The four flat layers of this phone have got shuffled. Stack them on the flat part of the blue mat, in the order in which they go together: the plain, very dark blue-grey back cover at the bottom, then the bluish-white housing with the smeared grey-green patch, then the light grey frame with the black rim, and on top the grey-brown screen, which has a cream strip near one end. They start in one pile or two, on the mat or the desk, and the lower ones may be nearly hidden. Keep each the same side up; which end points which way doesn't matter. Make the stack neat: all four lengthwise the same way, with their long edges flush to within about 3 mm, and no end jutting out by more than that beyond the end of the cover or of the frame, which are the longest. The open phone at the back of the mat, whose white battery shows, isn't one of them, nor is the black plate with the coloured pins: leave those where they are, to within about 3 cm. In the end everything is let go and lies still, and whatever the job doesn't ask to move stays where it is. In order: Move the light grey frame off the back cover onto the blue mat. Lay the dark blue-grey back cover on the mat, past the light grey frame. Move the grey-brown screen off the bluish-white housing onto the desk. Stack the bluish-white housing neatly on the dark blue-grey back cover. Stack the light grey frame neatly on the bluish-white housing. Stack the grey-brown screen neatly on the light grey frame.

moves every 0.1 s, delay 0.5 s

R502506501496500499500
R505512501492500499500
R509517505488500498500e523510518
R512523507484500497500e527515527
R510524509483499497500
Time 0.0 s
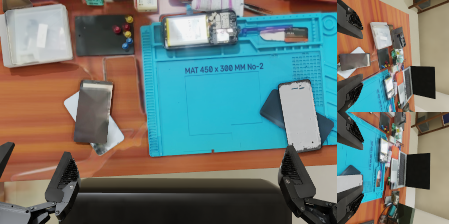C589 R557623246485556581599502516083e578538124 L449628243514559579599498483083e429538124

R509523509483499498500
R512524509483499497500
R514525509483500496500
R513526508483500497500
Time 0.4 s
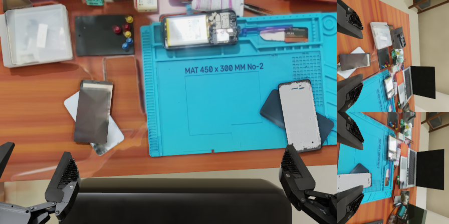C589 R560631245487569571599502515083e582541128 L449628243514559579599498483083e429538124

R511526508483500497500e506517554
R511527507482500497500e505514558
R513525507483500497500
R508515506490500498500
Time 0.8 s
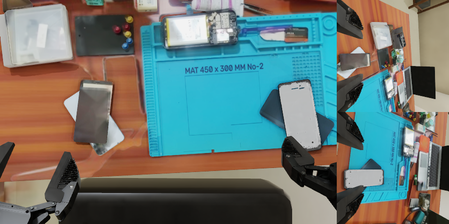C589 R564642247490586550599502516083e585550144 L449628243514559579599498483083e429538124

R504513505492500499500
R504515501490500499500
R505513503491500499500
R504510503493500499500e504497527
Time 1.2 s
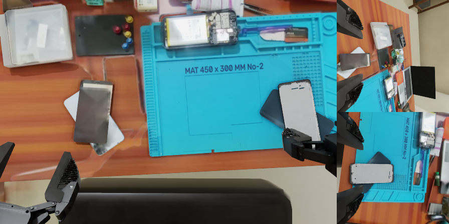C589 R569653248495596526599501516083e586556164 L449628243514559579599498483083e429538124

R503508501495500499500e505496521
R506507501496500498500
R504507501495500499500
R502507501495500499500
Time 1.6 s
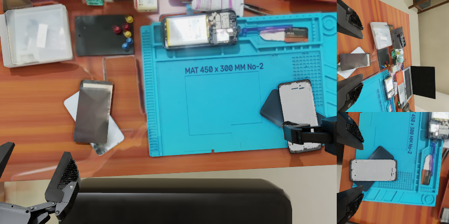C589 R571659250497599513599501516083e584558178 L449628243514559579599498483083e429538124

R503507501496500499500
R501505500497500500500e504496514
R501502500e505496508
R504500501
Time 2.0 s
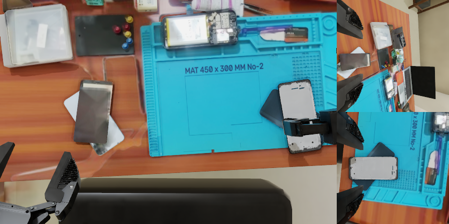C589 R572663250499600505599500516083e585557186 L449628243514559579599498483083e429538124

hold
hold
hold
hold
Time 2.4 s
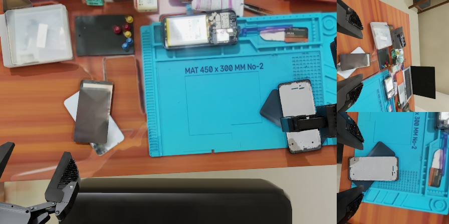C589 R573665250499600500599501516083e585556192 L449628243514559579599498483083e429538124

R499510502
R499518503
R499518501
R499515501
R499509501
R499507500
R499507500
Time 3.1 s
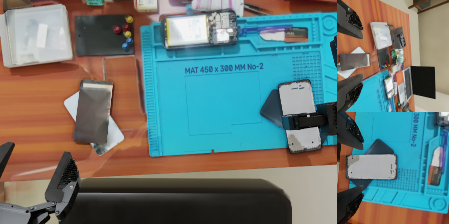C589 R573667251500600501599500515083e585555194 L449628243514559579599498483083e429538124

R499508499
R499508499e501497508
R500507500e501497508
R503505500
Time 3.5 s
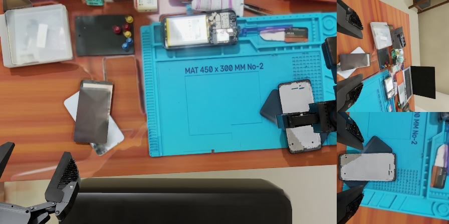C589 R573672252500600500599500515083e583555197 L449628243514559579599498483083e429538124

R501504500
R499503500500499500495
R499502500500499500495
R499501500500500500495
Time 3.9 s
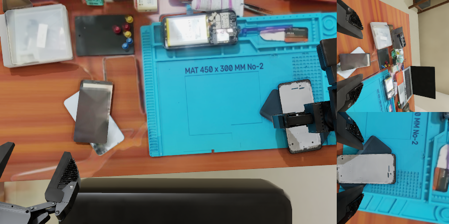C589 R572675252499600500599501515083e582555199 L449628243514559579599498483083e429538124

R499500500500500500493
R499500501500500500493
R499500500500500500493
R499500500500500500493
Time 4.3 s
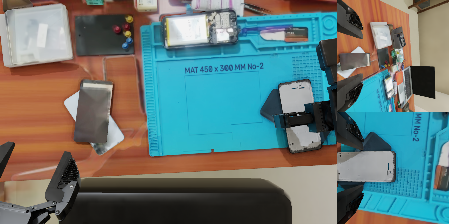C589 R573677252500600500599500516081e582554200 L449628243514559579599498483083e429538124

R500500500500500500493
R500500500500500500495
R500500500500500500495
R500500500500500500506
